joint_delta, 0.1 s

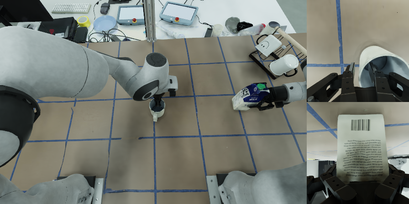R joints -22 40 -20 -116 56 87 -30, 414 -492 85, 5 93 -37, -100 6 1, 85. L joints -30 28 -12 -121 11 148 -6, 422 -25 79, 0 0 -100, -100 -1 0, 28. Camera 98 -24 780, 41 3 -91, -2 -100 -4

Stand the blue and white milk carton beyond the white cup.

R500501498500499498499500 L503499498499497503505501
